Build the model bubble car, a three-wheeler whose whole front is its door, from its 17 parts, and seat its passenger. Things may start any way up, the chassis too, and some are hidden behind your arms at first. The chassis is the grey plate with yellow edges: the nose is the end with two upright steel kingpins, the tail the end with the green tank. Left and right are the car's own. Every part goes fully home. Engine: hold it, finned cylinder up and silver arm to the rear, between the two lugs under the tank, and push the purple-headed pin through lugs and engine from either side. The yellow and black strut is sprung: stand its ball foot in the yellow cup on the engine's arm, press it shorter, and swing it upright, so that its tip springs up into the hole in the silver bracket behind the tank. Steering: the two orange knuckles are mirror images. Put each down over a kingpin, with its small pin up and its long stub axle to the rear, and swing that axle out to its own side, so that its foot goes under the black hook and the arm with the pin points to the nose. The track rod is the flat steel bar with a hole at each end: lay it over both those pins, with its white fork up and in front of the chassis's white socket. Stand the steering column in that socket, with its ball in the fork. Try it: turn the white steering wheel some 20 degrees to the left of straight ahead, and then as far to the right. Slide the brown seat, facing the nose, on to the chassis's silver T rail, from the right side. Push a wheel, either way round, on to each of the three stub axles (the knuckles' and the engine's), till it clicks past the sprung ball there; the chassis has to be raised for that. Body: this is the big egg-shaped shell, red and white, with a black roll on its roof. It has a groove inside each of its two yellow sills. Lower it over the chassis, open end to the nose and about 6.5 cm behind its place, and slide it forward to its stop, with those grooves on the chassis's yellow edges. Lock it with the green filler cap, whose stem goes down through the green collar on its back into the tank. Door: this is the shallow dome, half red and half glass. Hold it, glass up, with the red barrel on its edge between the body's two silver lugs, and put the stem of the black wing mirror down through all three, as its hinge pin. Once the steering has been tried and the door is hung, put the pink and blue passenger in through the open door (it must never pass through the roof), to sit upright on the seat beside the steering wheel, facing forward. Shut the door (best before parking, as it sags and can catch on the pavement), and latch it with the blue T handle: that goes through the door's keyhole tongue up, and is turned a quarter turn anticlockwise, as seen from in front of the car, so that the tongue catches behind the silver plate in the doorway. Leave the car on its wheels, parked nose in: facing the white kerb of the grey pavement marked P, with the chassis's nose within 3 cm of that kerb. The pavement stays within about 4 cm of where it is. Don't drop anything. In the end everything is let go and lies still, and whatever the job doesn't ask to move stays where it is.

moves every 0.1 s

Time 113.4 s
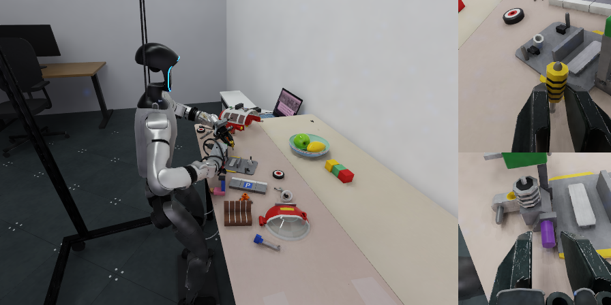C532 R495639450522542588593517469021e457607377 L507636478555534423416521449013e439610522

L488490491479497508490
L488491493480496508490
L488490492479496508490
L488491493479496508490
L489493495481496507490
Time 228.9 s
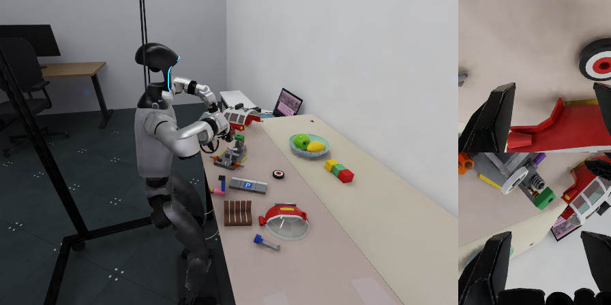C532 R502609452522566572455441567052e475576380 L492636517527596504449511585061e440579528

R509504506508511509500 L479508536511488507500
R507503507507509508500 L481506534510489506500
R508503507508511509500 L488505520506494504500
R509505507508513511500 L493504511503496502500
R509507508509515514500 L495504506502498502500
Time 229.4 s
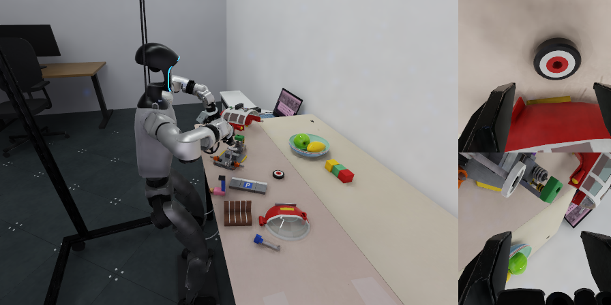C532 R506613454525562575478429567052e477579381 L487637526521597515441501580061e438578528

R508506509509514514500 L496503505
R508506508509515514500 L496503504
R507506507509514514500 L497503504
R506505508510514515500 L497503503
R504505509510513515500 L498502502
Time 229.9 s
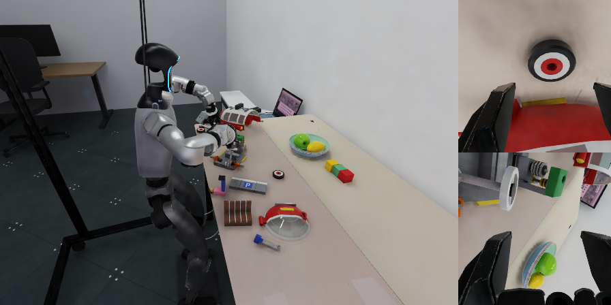C532 R509617458527559576510419558052e479585382 L486637527520597516440499580061e438578528

R504503510510513515500 L499501501
R503503509510513515500e503516504
R502502510510512515500e503517504
R503499510510512514500
R504496511510512513500
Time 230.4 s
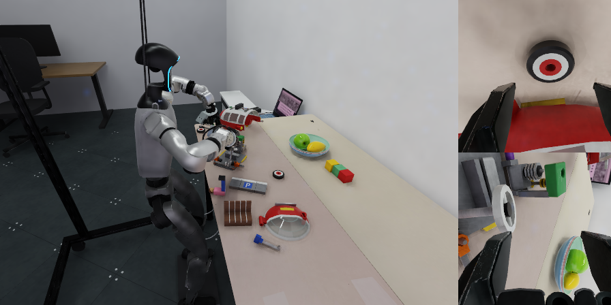C532 R510621461528556578541419543052e480591384 L486637527520597516440499580061e438578528

R502498511510512515500
R501497512511512515500
R502496512511512515500
R502495512511512514500
R502495512511512515500
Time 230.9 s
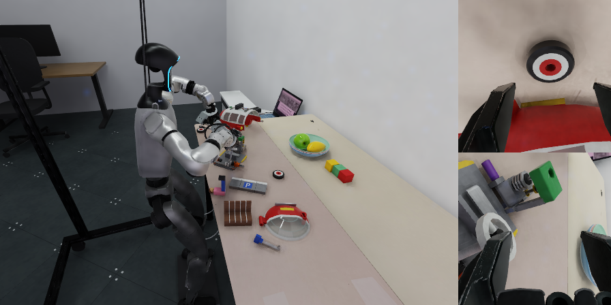C532 R511623466531552580566428521052e482597388 L486637527520597516440499580061e438578528

R501495512511511515500
R502494512511511515500
R503492512511512514500
R504492511511512514500
R504493511510513514500
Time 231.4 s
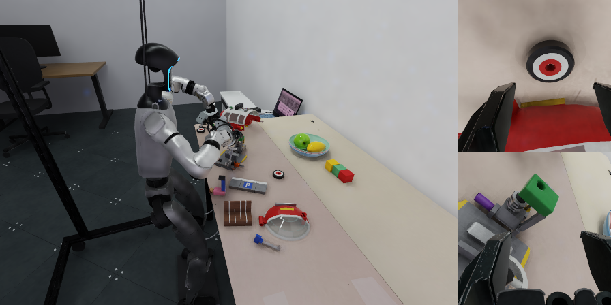C532 R511623472533548582584446498052e483604393 L486637527520597516440499580061e438578528

R504493511510512514500
R505494510510513515500
R506494508509513515500
R505495508509513515500
R505496507508513515500
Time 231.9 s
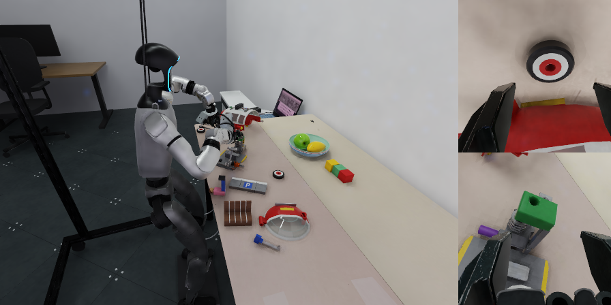C532 R513623476536546581592471475052e483610399 L486637527520597516440499580061e438578528

R503498507507512516500
R503499506506510514500
R503499504504508510500
R502499503503507509500e496510513
R500499503503506509500
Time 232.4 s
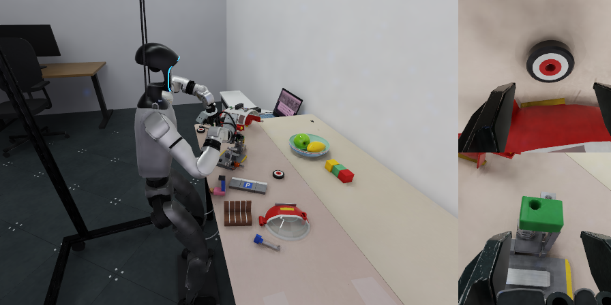C532 R513626479537549579592493461052e481615406 L486637527520597516440499580061e438578528

R500500503503507510500
R502499501502505506500
R501497501502502502500
R501495500
R500493502
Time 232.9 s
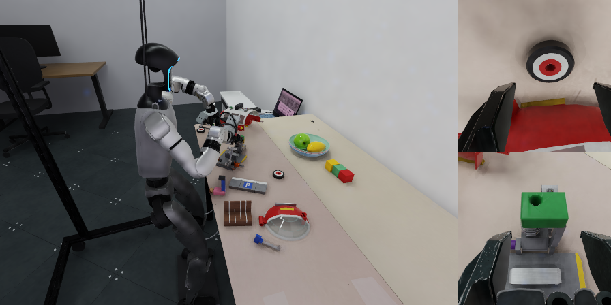C532 R513627479537552577590502456052e480617409 L486637527520597516440499580061e438578528

R501492502
R501492502
R500493502
R500494502
R500496501
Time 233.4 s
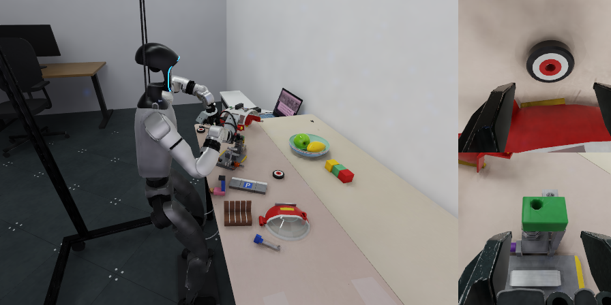C532 R513626479537551578590501456052e480617409 L486637527520597516440499580061e438578528

R501497501
hold
hold
hold
hold
L502508501
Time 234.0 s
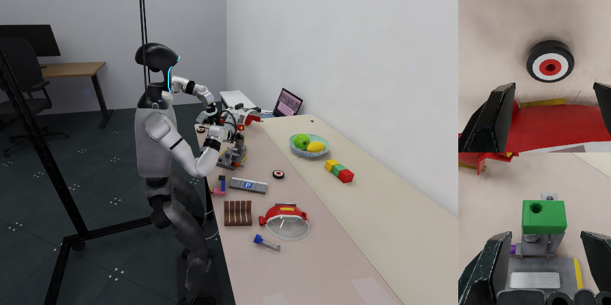C532 R513626480537550578590501456052e480617409 L486638527520597516440499580061e438578528

L503515502
L503514503
L503512503
L503511502
L503511501
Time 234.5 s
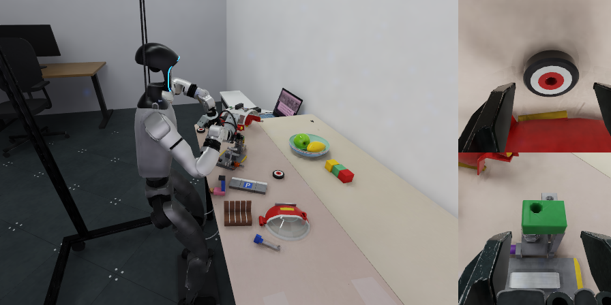C532 R513626480537550578590501456052e480617409 L487643528519597516440498580061e440580528

L503509501
L503507501
L503507501
L502508501
L502509501
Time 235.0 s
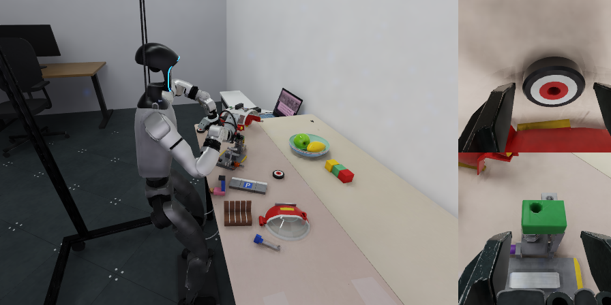C532 R513626479537550578590501456052e480617409 L488647528519597516440498580061e441582528

L502505501
L502502501500500499460
L501500500500500499460
L501500500500500500460
L500501500500500500460
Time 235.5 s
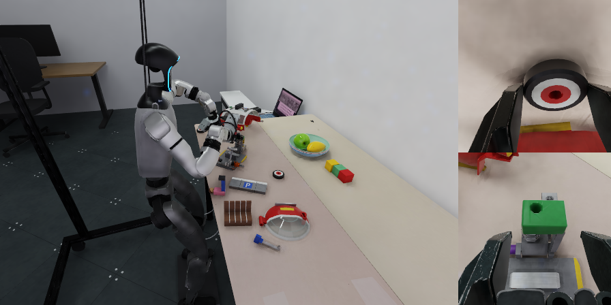C532 R513626480537550578590501456052e480617409 L488648529520597517439499580047e442582528

L500501500500500500460
L500500499500501500460
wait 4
L500496500
L500492500
L500490499
L501490499
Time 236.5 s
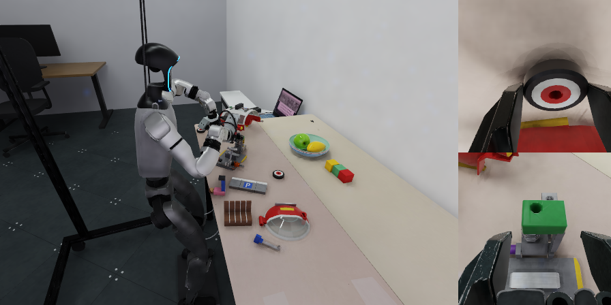C532 R513626480537550578590501456052e480617409 L488646529519597517440498580047e441582528

L502489498
R499500500 L502489498
L502490498
L502493498
L502495499
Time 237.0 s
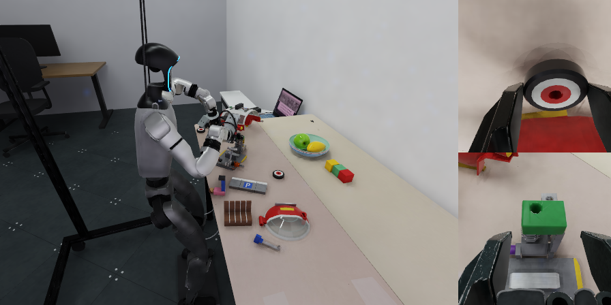C532 R513626480538550578590501456052e480617409 L488643529519597517440498580047e441580528

L502496499
L502497499
L502497499
L503497499
L502497499
L501498499
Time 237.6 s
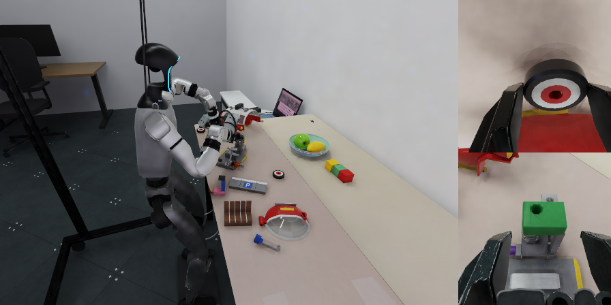C532 R513625480538550578590500456052e480617409 L488643529520597517440498580047e440580528

hold
hold
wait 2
R503504506
R506508511
R507507511
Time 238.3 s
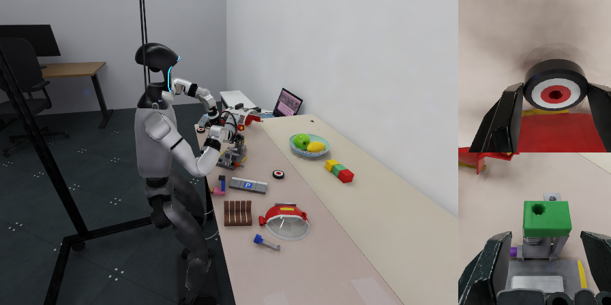C532 R514627481537551578590501456052e480617410 L488642528520597517440499580047e440580528

R507505510
R506504510
R506504510
R506503509
R505501506
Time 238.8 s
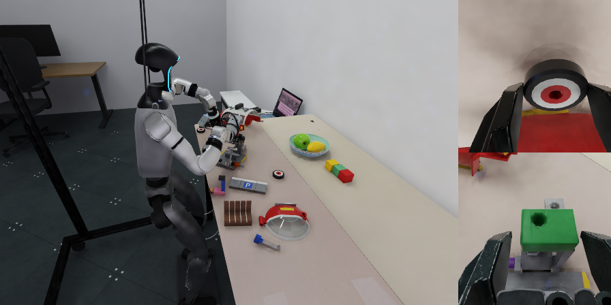C532 R515630485537551578590502456052e481617413 L488642528520597517440499580047e440580528

R505501506
R505501507
R505502508
R504500506
R503499503501500498460
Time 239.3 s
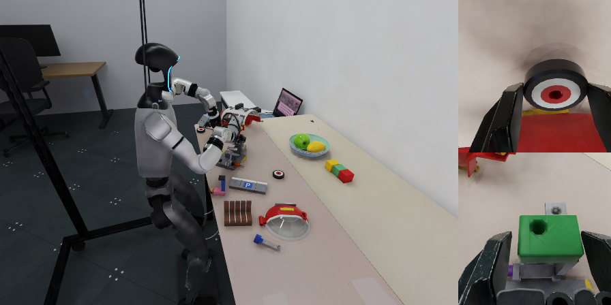C532 R517631487537551577590502456046e481617415 L488642528520597517440499580047e440580528

R502498502501500498460
R501497502501500498461
R501497502501500498461
R501497502501500498461
R501497502
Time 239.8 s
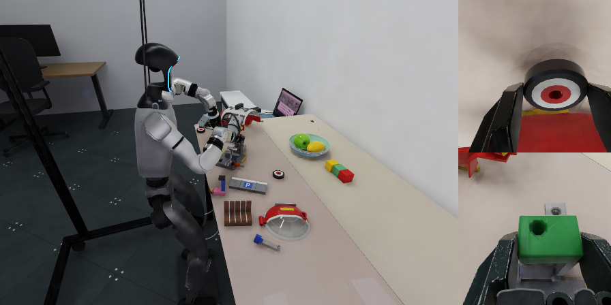C532 R517631487537551578590501456040e481617415 L488642528520597517440499580047e440580528

R501498501
R502498500
R501498500
R501498500
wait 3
R500488500 L505499492496501498490
R500477501 L509497484493502497490
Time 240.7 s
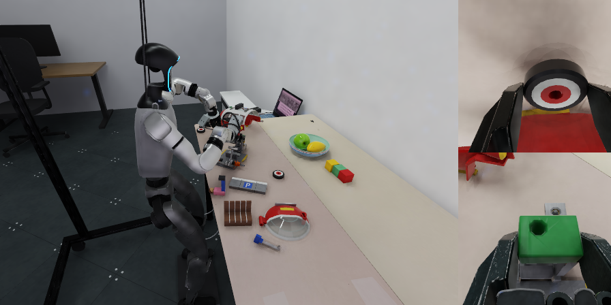C532 R517629487539550577589499455040e482617415 L489642527521597515440501580047e441580528

R509475491501503502490 L514497474489504495490
R517479480501507503490 L516497467487506494490
R521486476501509504490 L515498468487506495490
R521482474502511504490 L514497468486506495490
R518478474503510505490 L513497467486505495490
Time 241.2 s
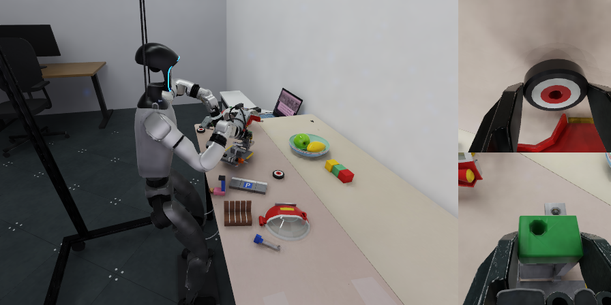C532 R526621479548549573583503444040e484614414 L495641515529596495447520583047e443582528

R516479475503510504490 L511497470487504496490
R513481475500512505490 L510496466485505495490
R509484476498514505490 L510495461482506495490
R512489476497516503490 L508495459480506494490
R515495476497516501490 L506495459479506494490
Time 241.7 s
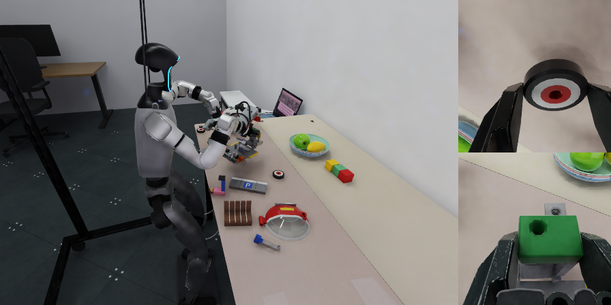C532 R533614467561551560567507426040e485613416 L499640500535589470456544578047e446584527

R518496480499517499490 L503494465479504494490
R518494486502517497490 L502493467479503493490
R514491498506516497490e499501508 L500492474479501492490
R510487508510515498490e498501512 L499491479480500491490
R502491512508507500490 L500488487482498488490
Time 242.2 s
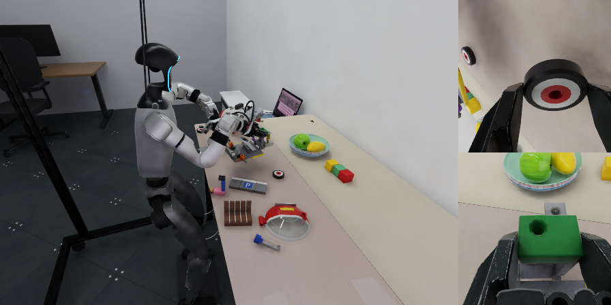C532 R540611463577546544545510411040e484614420 L499637489543571445463570561047e444586528

R498495512504501500490 L501486490483497486490
R499497504 L502484491484497485490
R498498505 L502482490484497485490
R497498505 L501480489483498486490
R497498505 L500480488483498487490
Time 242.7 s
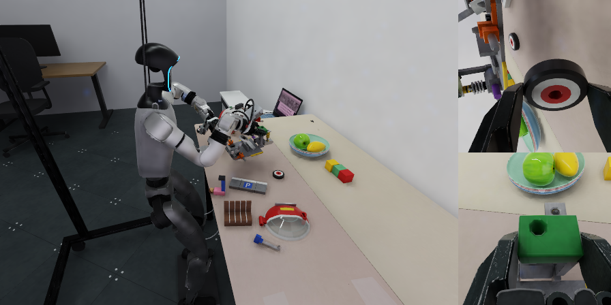C532 R540610464578545544543512411040e484614421 L500631485559545433476589539047e439586529

R498498505 L500486491488499492490
R498499504 L499489492489499494490
R499500502e502498494 L499490492489499495490e495508500
Re502498493 L498491491489499495490e495509500
L499490492491500496490
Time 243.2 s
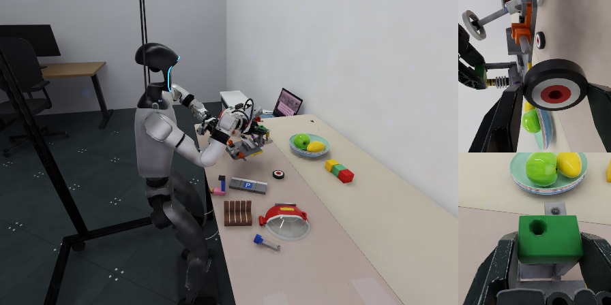C532 R539610465577545545545511411040e484613420 L500627483564529429483596524047e437588529

L500489493492500495490
L497492493490499497490
L496492492488499497490
L497492493488499497490
L498495494492500499490
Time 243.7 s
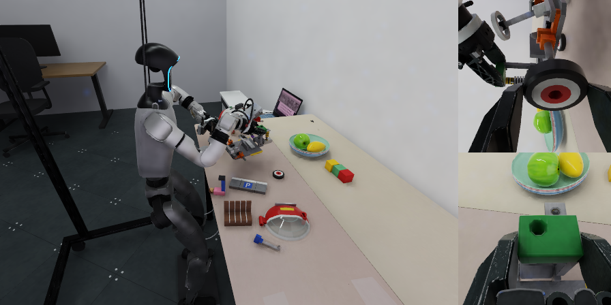C532 R539610465577545545545512411040e484613420 L500624480567516427488599511047e436590529

L498498497496500500490
L498499498
L498499498
L498500498
L498500498
L499500498
hold
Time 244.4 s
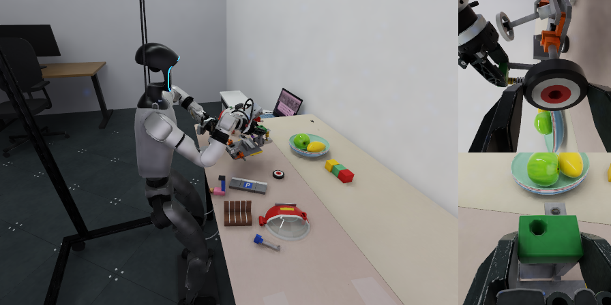C532 R539610465577545545545512411040e484613420 L499623480567514427488599508047e436590529

hold
hold
L501501497
L502502494
L502502494
L502502494
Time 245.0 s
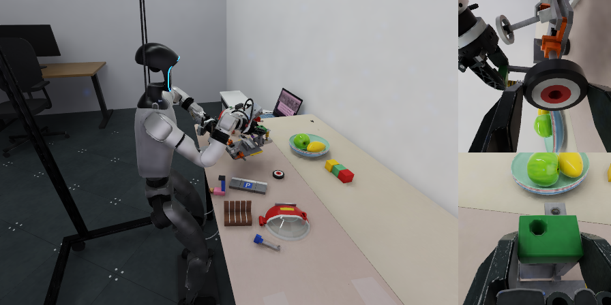C532 R539610465577545545545512411040e484613420 L500623478567514427488599508047e437591528

L503502494501500499490
L503502494
L502501496
L500501498
hold
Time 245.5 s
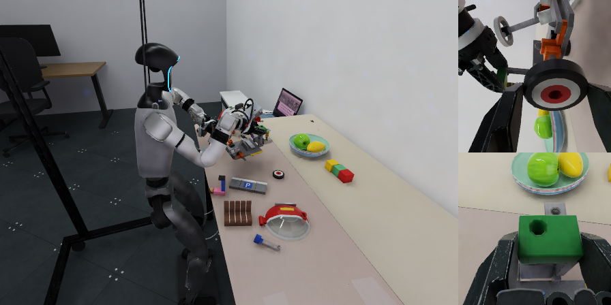C532 R539610465577545545545512411040e484613420 L501624477567513427488599507047e438593528

hold
hold
L499501498
L499501498
hold
hold
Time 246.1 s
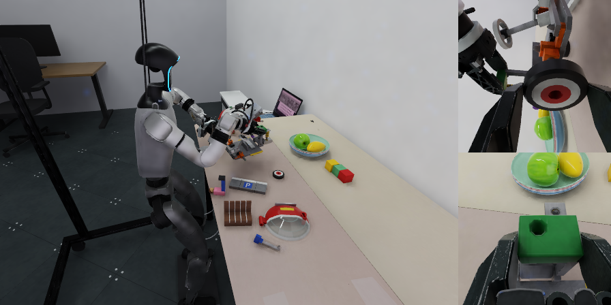C532 R539610465577545545545512411040e484613420 L501624476567514427489599508047e438593528

hold
L501500499
L502501497
L503501496
L503501496
L503501496
L502501496
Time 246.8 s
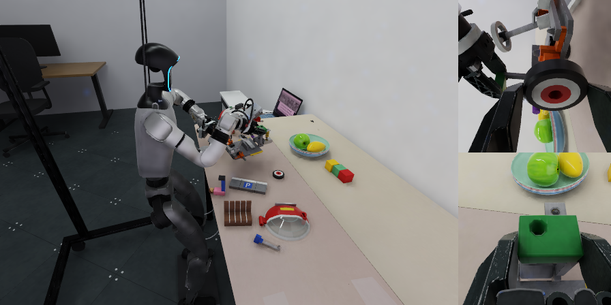C532 R540610465577545545545511411040e484613420 L502625474567514427489599508047e439594528

L503500495
L503500494
L503500492
L503501492
L504501493
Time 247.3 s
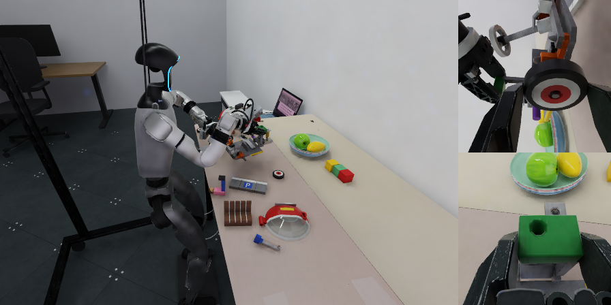C532 R540610465578545545545511411040e485613420 L503625471567514427489599508047e441596527

L504501493
L503501496
hold
hold
hold
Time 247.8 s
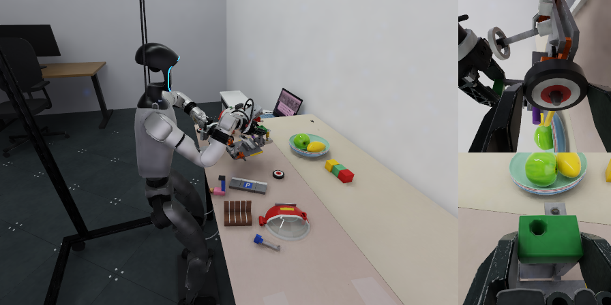C532 R540610465578545544544511411040e485613420 L504625470567514427489599508047e441597527

L500500500501500499514
L500500500501500499514
L500500500500500500512
R502500496
R502500497
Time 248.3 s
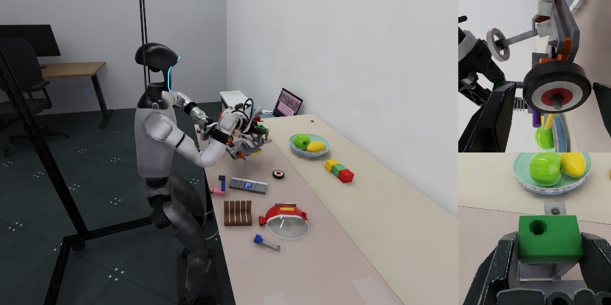C532 R539610466577545546545512412040e484613420 L504625470567514427489599509060e441597527

R501500498
hold
L496499505
L492498509
L490498510
